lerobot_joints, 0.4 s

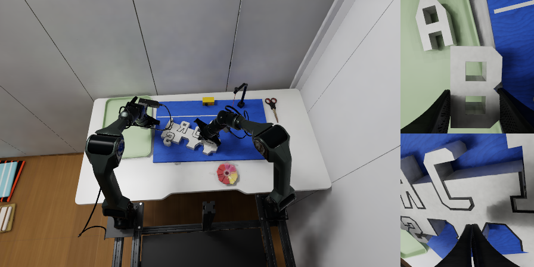R joints 29 118 -72 37 36 43, 337 -17 74, 10 49 -87, -63 -64 -43, 0. L joints -10 110 -72 9 39 -5, 420 251 97, 30 4 -95, -20 -97 -11, 40. Camera -169 14 1057, 47 -3 -88, -6 -100 0
{"right_j1.pos": 29.2, "right_j2.pos": 118.0, "right_j3.pos": -71.8, "right_j4.pos": 37.4, "right_j5.pos": 36.5, "right_j6.pos": 42.8, "right_grip.pos": 0, "left_j1.pos": -9.7, "left_j2.pos": 110.4, "left_j3.pos": -72.0, "left_j4.pos": 9.2, "left_j5.pos": 38.8, "left_j6.pos": -4.6, "left_grip.pos": 40}

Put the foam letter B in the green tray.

{"right_j1.pos": 31.9, "right_j2.pos": 116.2, "right_j3.pos": -68.3, "right_j4.pos": 36.5, "right_j5.pos": 28.4, "right_j6.pos": 33.1, "right_grip.pos": 0, "left_j1.pos": -0.5, "left_j2.pos": 114.8, "left_j3.pos": -79.1, "left_j4.pos": 3.6, "left_j5.pos": 41.1, "left_j6.pos": 4.5, "left_grip.pos": 19}
